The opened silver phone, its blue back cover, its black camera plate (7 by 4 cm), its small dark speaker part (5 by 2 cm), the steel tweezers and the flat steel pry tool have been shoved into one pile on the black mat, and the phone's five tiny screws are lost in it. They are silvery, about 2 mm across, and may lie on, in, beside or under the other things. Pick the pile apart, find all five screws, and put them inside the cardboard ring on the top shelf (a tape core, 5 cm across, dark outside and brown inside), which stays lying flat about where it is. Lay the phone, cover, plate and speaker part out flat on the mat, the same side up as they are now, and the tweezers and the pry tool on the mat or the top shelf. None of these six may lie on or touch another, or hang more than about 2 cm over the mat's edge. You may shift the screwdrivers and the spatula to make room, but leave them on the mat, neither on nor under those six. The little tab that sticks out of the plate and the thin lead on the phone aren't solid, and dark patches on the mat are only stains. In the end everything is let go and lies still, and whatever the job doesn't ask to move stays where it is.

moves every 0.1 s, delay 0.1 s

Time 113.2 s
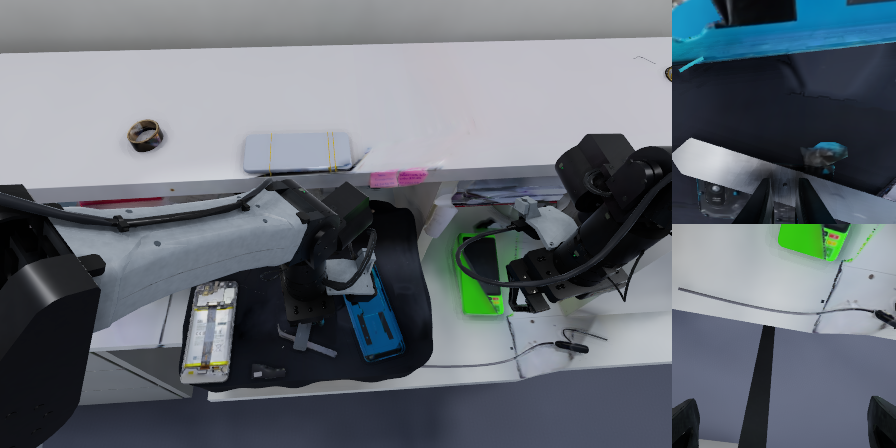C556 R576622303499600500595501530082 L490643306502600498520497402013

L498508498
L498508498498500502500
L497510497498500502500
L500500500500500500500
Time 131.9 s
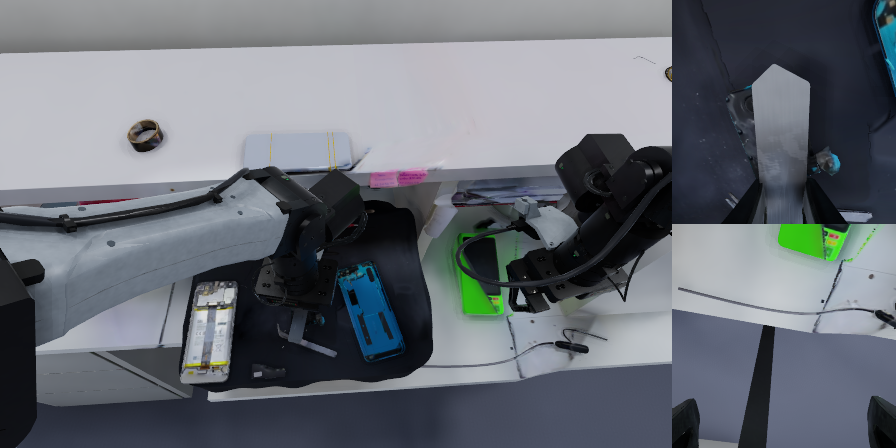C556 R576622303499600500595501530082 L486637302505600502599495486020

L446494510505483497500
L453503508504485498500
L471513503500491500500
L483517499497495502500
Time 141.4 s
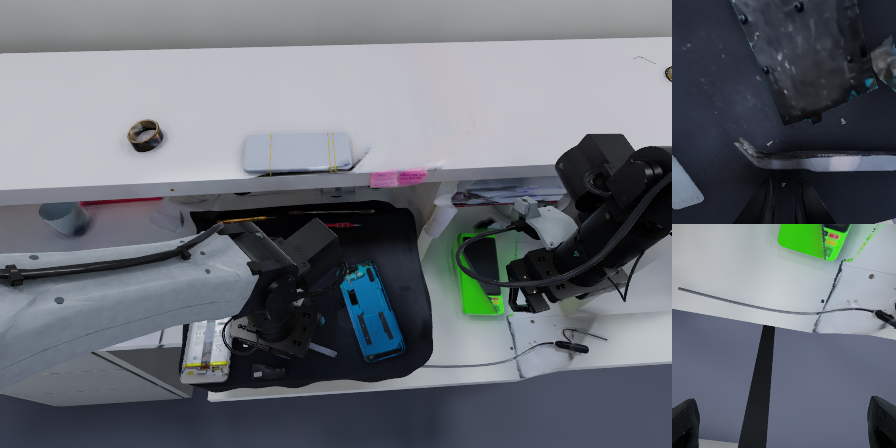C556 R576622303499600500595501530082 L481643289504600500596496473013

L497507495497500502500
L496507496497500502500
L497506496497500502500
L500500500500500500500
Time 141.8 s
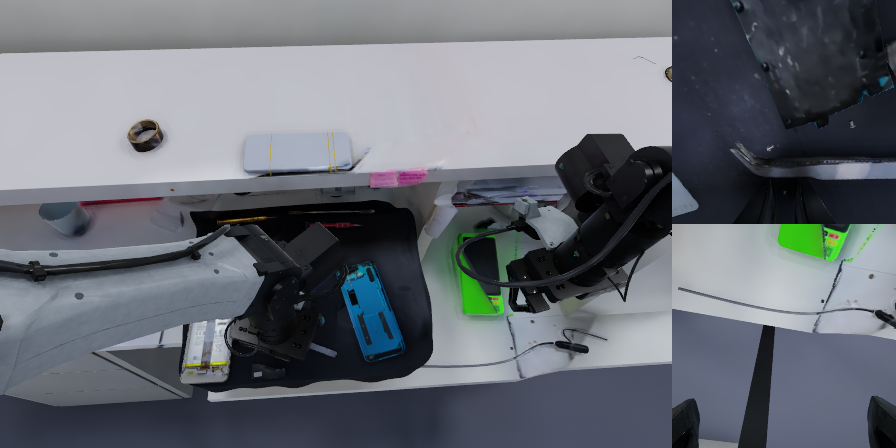C556 R576622303499600500595501530082 L481645288503600498596497473013

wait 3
L499501499
hold
L499501499499500501495
L499501499499500501495
L499502499499500501495
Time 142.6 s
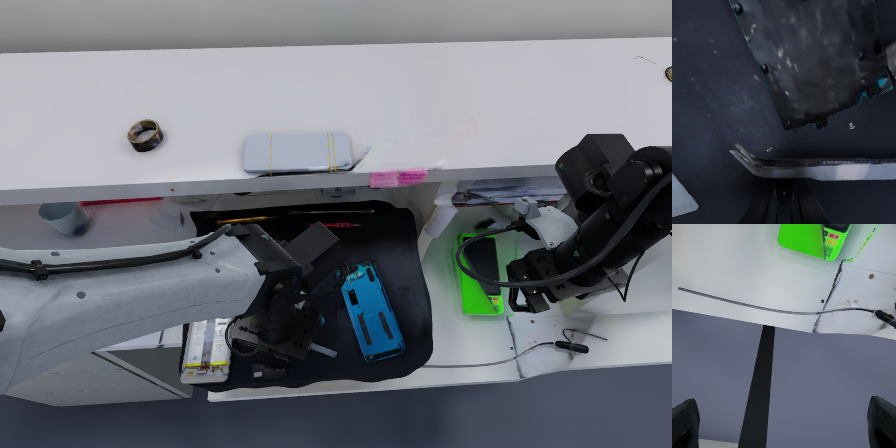C556 R576622303499600500595501530082 L481645288503600498596497473008

L499502499499500501495
L499502499
L499502499
L499501499
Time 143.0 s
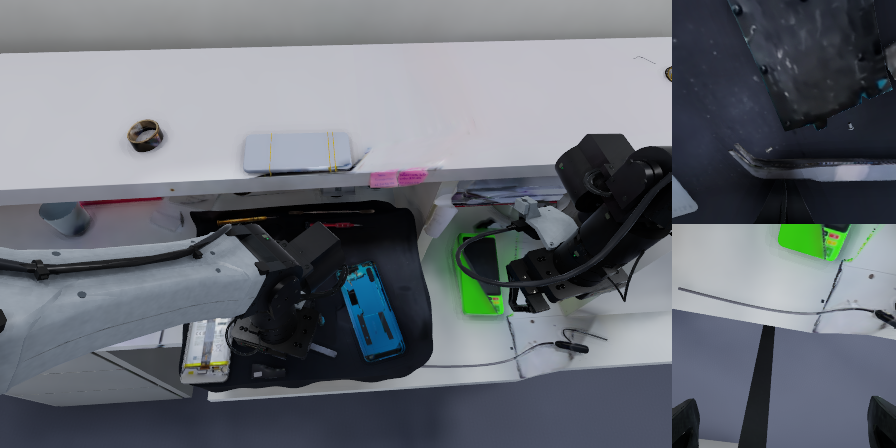C556 R576622303499600500595501530082 L481645288503600498596497473001

hold
L502491502503500497500
L505481505505500495500
L506473506506500493500
L508466507508500491500
L507469507508500492500
L504477505506500494500
L502485502504500496500
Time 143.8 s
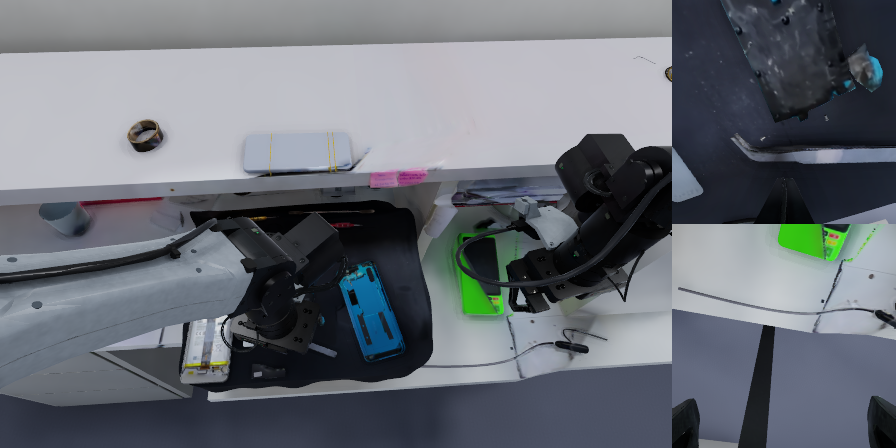C556 R576622303499600500595501530082 L482640290507600502596494473001

L502487502503500497500
L502487502503500497500
L502487502503500497500
L501488502503500497500
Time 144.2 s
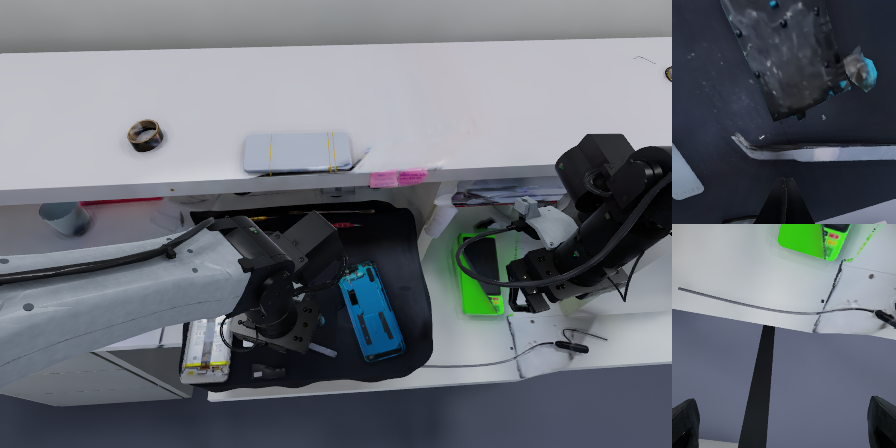C556 R576622303499600500595501530082 L482639290508600503596493473001

L501492501
L499498500
L498502499
L498502499
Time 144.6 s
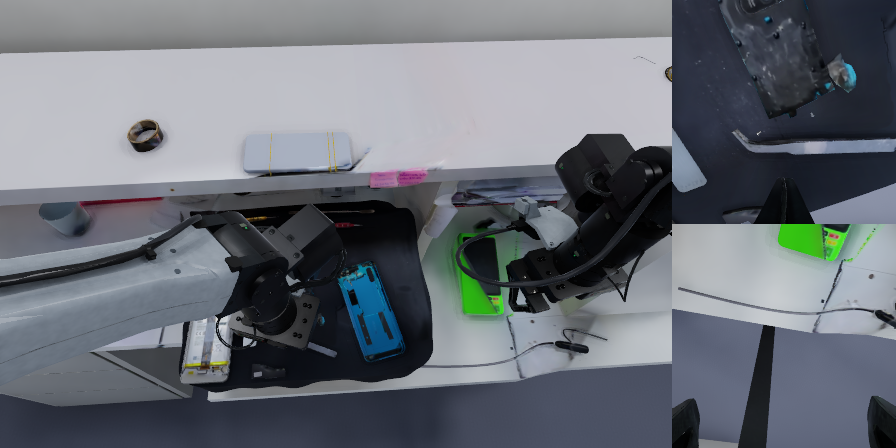C556 R576622303499600500595501530082 L483636291511599505596491473001

L498502499
L498502499
L499502499
L498502499
L498502499
L499502499
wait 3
R489500498501496500494 L481481504503500501500
R478501497501493500494 L463461509506501502500
R466502495501489500490 L450443516509501502500
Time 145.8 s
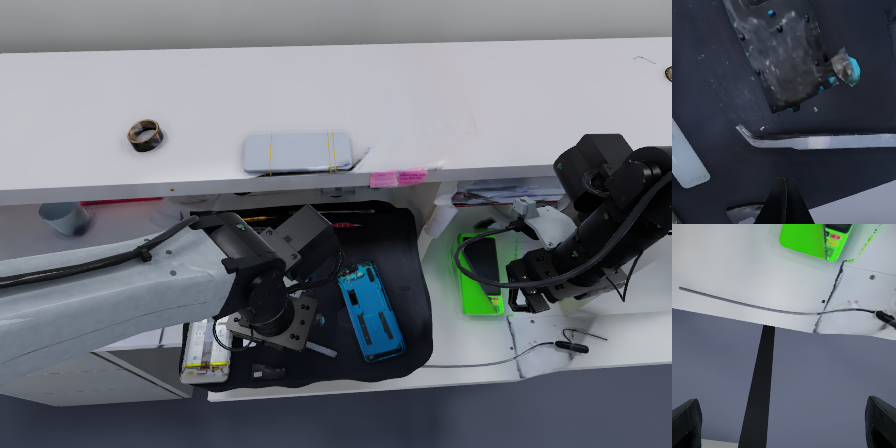C556 R575622303499600500595501532078 L481634290510599505596492472001

R460503494502488500493 L446437523512502501500
R452504493503486501490 L445440528513503503500
R447506492503485501493 L447440535513504503500
R439508491502483501491 L448437546514505503500
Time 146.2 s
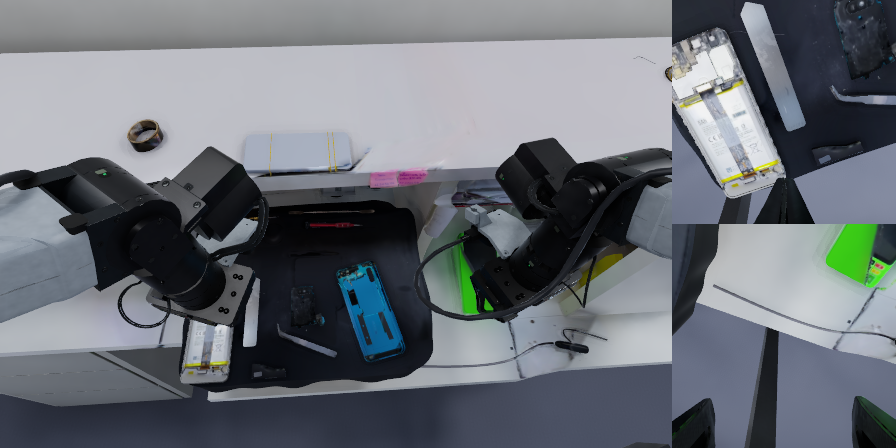C556 R559622302498600503587500549065 L463616294509599512596494473001

R433510490501482501493 L446437551515505504500
R427512492502480501490 L446439555515506504500
R422508496504479502493 L446441555513507505500
R422506497504479503491 L454454560511507505500
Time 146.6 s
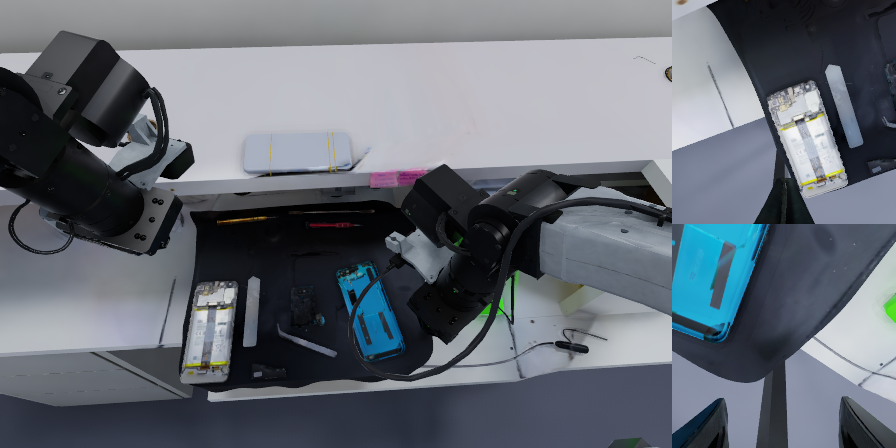C556 R536626298497600503571500570053 L445596309509596526596499472001

R424507497504479503494 L463470564509507505500
R430507497504481503491 L473484567508506505500
R434507497503481503493 L480491569508505504500
R442506498503483503490 L484493572508505503500
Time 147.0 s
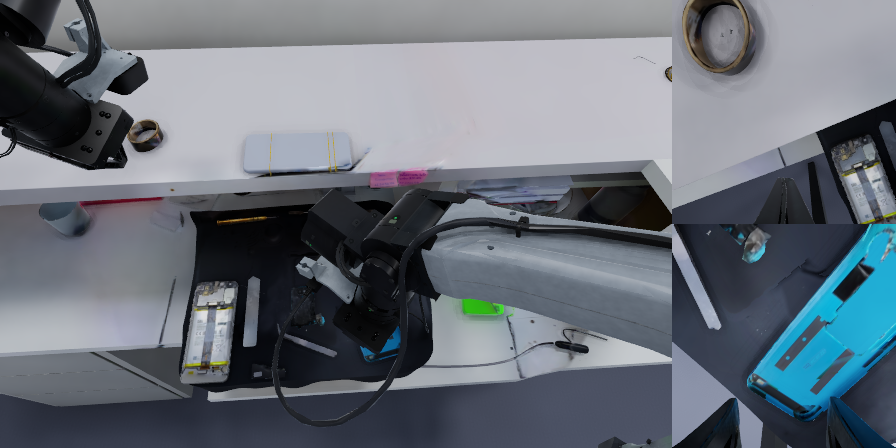C556 R511630295493600505552500585042 L432586331505593537595507469001

R447506499503483503493 L484494576509504503500
R455505498502485502491 L489506554504503502500
R459505498502486502493 L494518528498502501500
R474511498500490500500 L497519512496501500500
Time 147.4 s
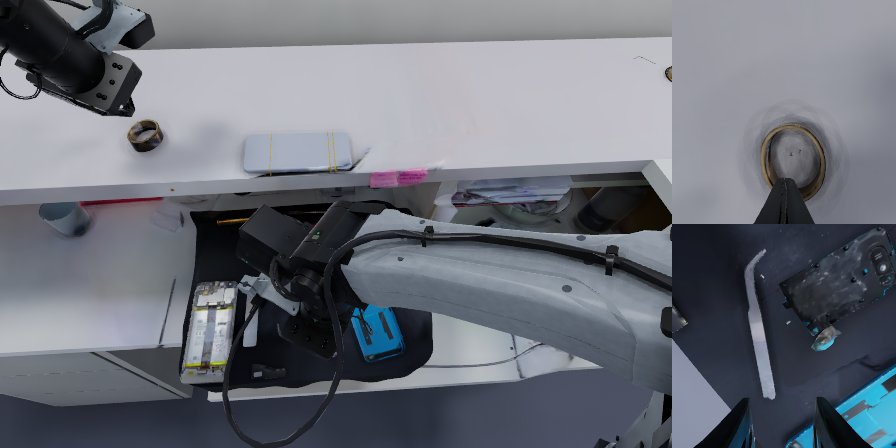C556 R495632294490599505538499593030 L429586351504590543593512466001

R488517497498494497500 L497513509
R496519498498497496500 L497509508498500500500
R497517498498498497500 L497508507
R496510499 L497507507
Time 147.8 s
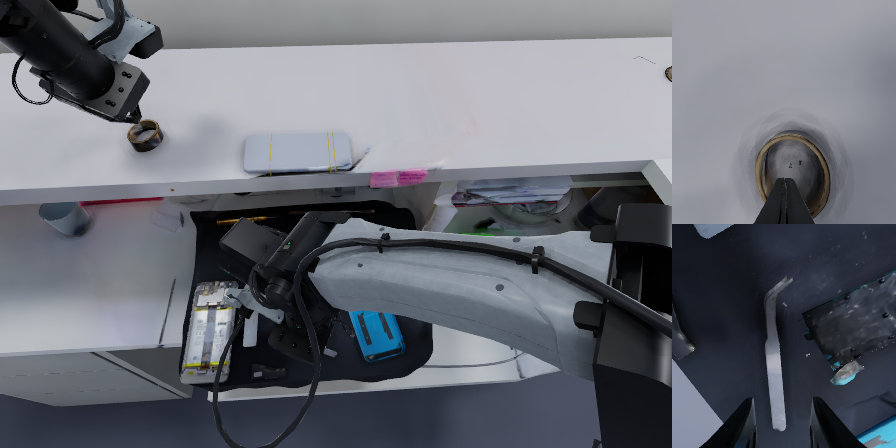C556 R492637293494600503533499594028 L429589352504591541593512465001

R495507499 L497505506
R495504500 L497504506
R495504500 L497504506
R496504499 L497504506
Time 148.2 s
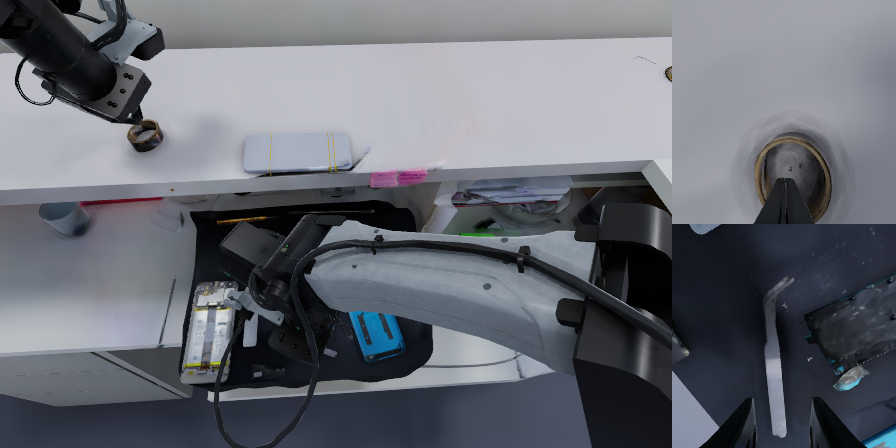C556 R492638293495600502533500594028 L429590353504591540593512464001

R496504499 L497504504
R496504499 L497502502
R496503499
R497501500
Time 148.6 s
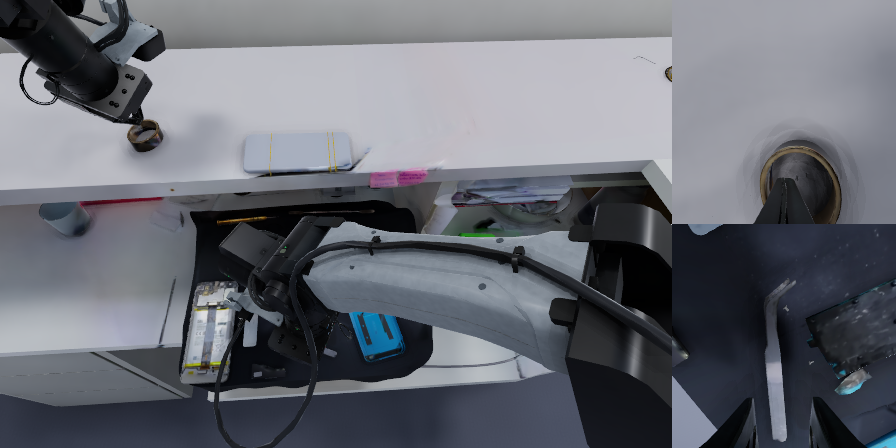C556 R492639293495600502533500595028 L428591354504592540593511465001

R497500500
R497499501
R498498501
R498499501
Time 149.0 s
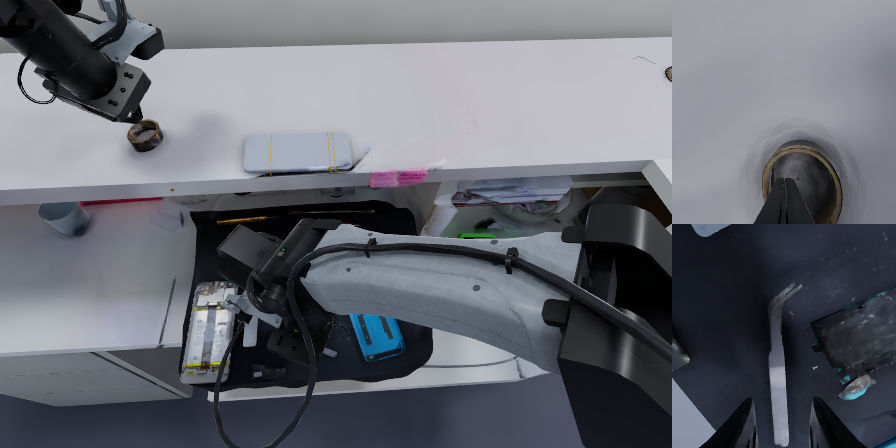C556 R492640293495600502532500595028 L428590354504592540593511465001

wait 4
L503503498499499499500
L505506495
L505509495498499499500
L504512496497500499500
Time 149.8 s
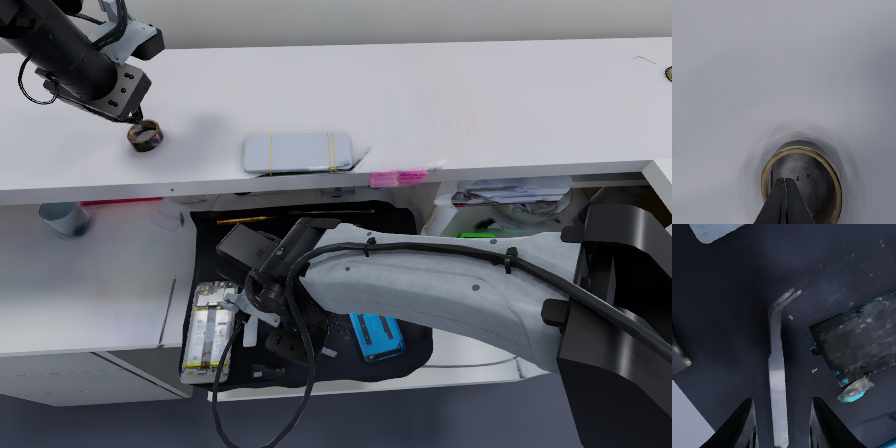C556 R491639293494600502532499595028 L428591354504592539593511465001

L504508497
L504509497498500500500
L504509497498499500508
L504508497498499500508
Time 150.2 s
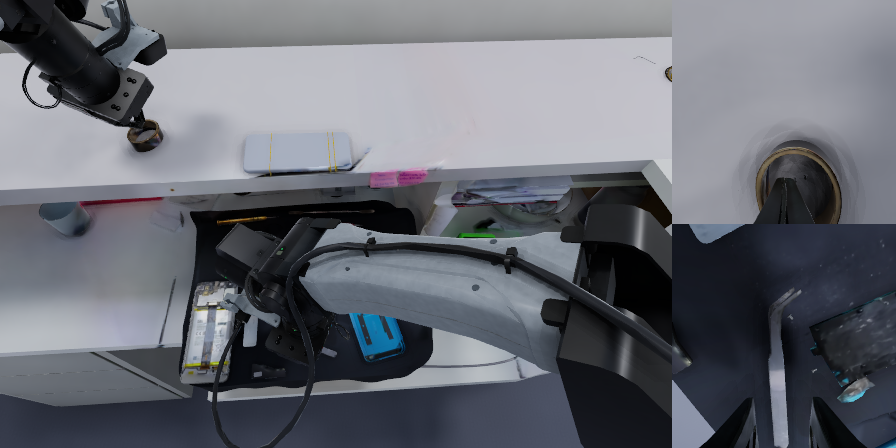C556 R491639293494600502532499595028 L428592354505592539593510465001

L503509497498499500507
L504508497
L504508497
L504508497
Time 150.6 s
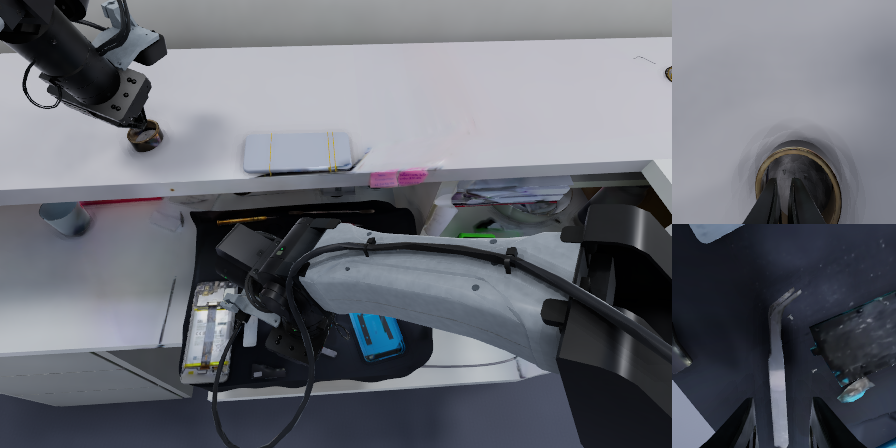C556 R491639293494600502532499595028 L428593353505592538593510465007

L502506498
L501492497502500500500
L501479496505500500500
L500473491506500500500
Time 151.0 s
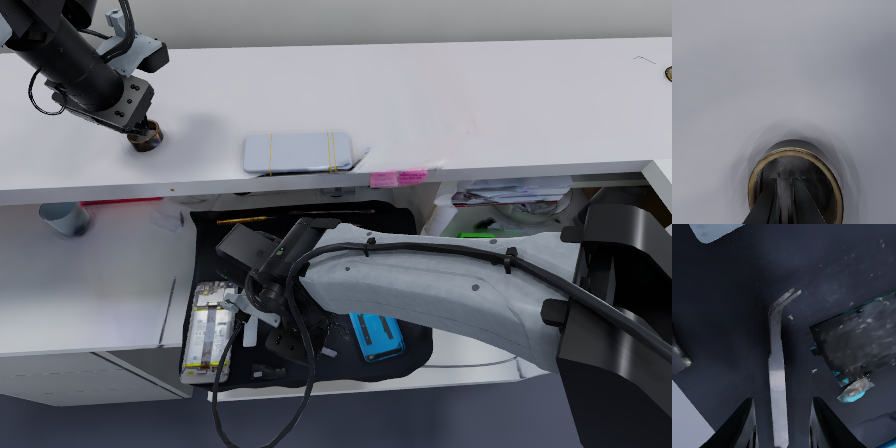C556 R491639293494600502532499595028 L428595353504593536593509466007

L498468487508500500500
L498469488508500500500
L499473492507500500500
L499482495504501500500
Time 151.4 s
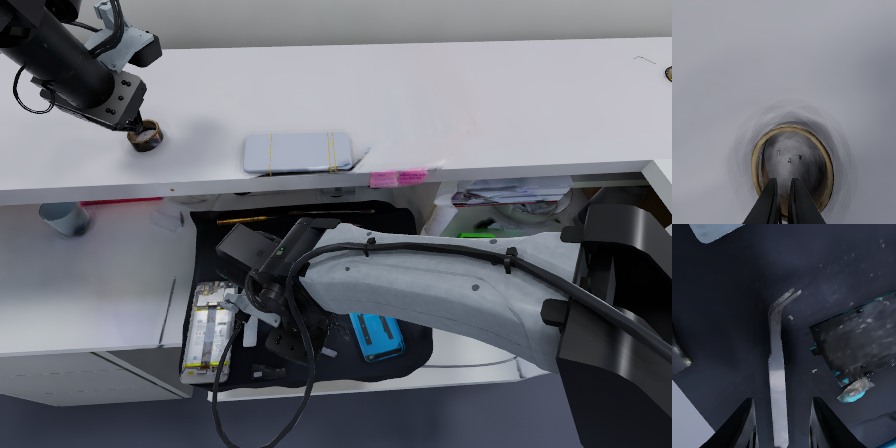C556 R491639293494600502532499595028 L428591351505592540594510466007

L499488496
L499488497
L500488497
L500488497
L500489497
L500491497
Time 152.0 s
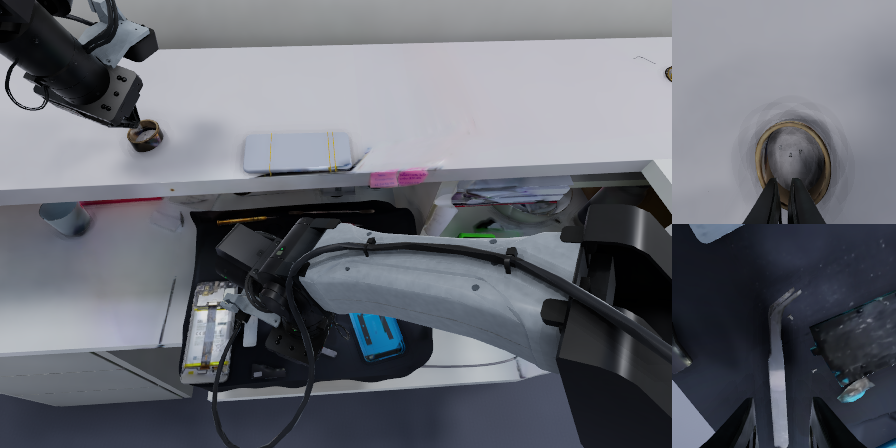C556 R491639293494600502532499595028 L428589350505591541594510466007

L500495499
hold
hold
hold
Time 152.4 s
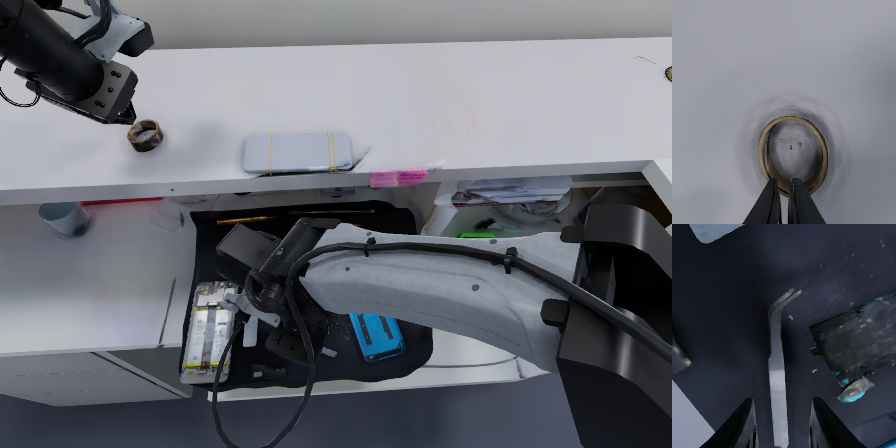C556 R491639293494600502532499595028 L428587349505590543593511466007

hold
R502502499499499499500
R502505499499498498500
R503506499499498498500
R503507498499498497500
R504507498498499497500
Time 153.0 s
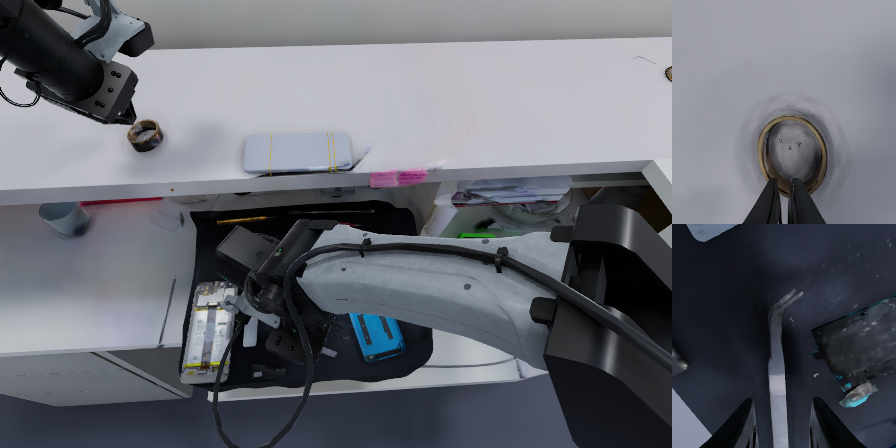C556 R491641293495600502531500595028 L428587349505590543593511466007

R503506498
R504506498
R504506498499499498500
R505506497499499497500
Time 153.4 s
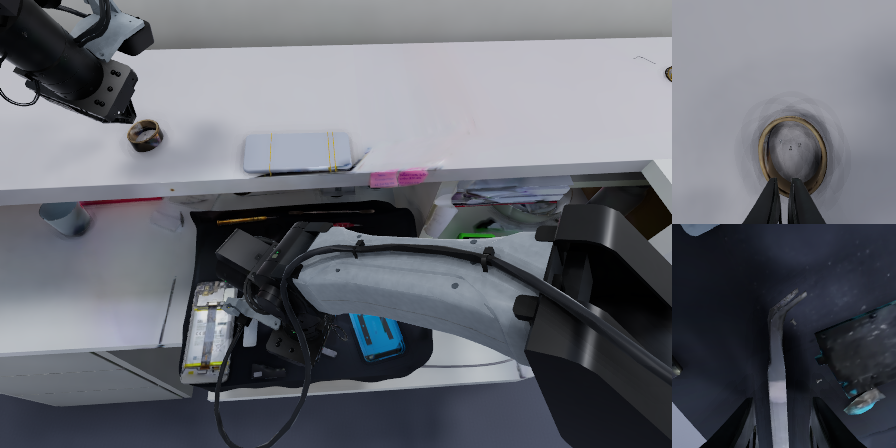C556 R492642293497600501531500595028 L428586350505590543593511466007

R505509497498499497500
R505509497498499497500
R505507498499499497500
R504507498499499497500
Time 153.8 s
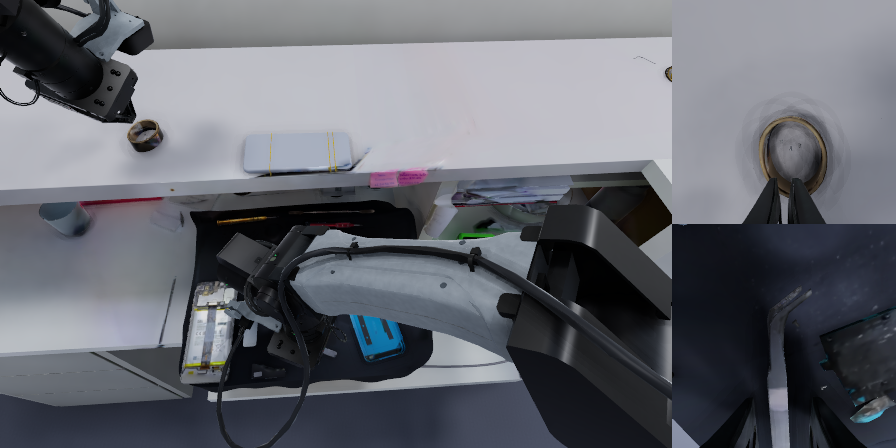C556 R492645292499600500531500595028 L428586350505590543593511466007

R504508497499499497500
R505508498499499497500
R500500500500500500500
hold
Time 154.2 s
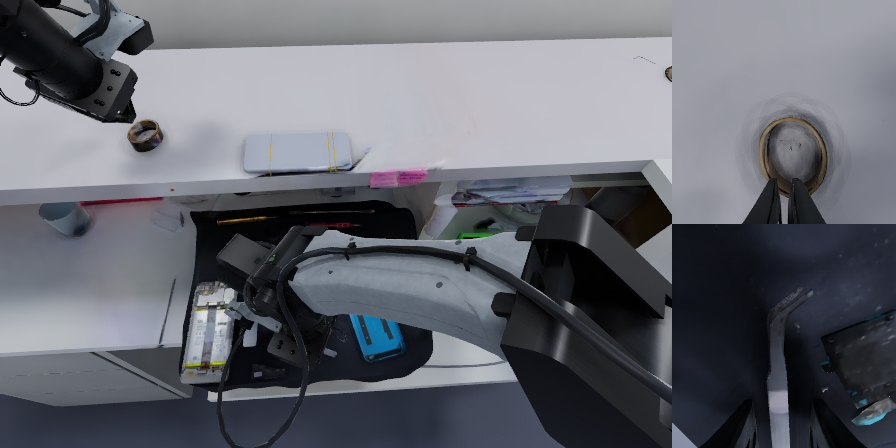C556 R492645292500600500531501595028 L428586350505590543593511466007

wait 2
R501502499
R502503499
R502503499499500499495
R502503499499500499495
R502503499500500499495
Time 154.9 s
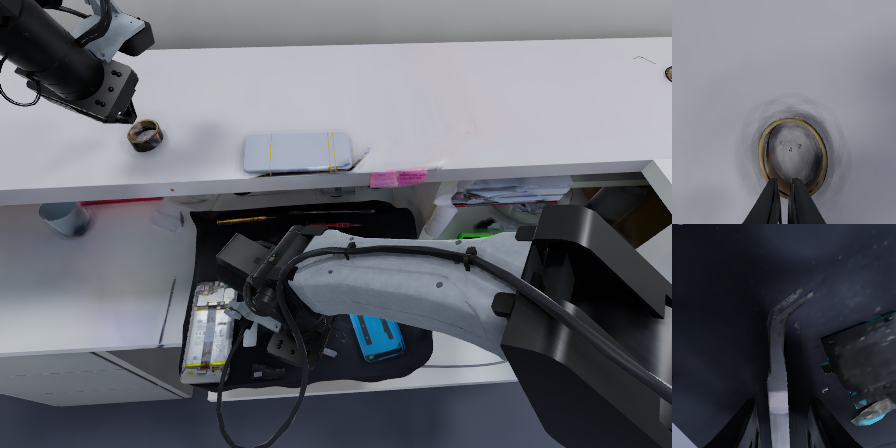C556 R492645292499600500531501595024 L428587350505590543593511466007

R502504499500500499495
R502504499499500499495
R502503499499500499495
R502503499500500499495
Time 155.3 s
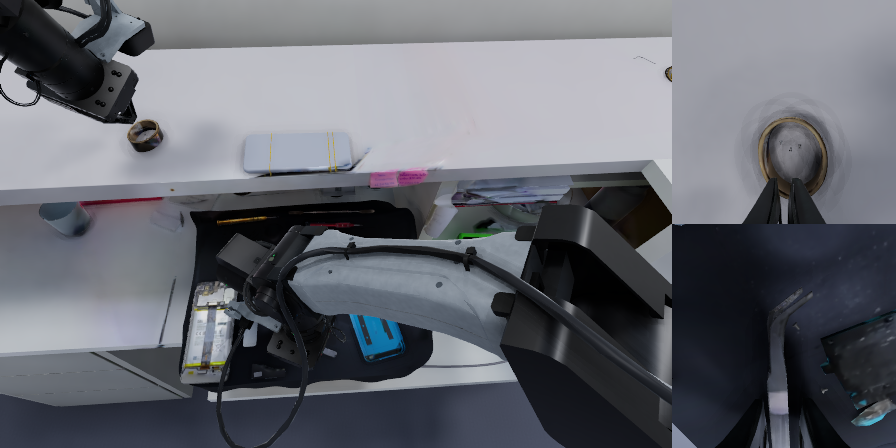C556 R492645292499600500531501595018 L428587350505590543593511466007

R502503499500500499495
R502503499500500499495
R502503499499500499495
R502503499499500499495
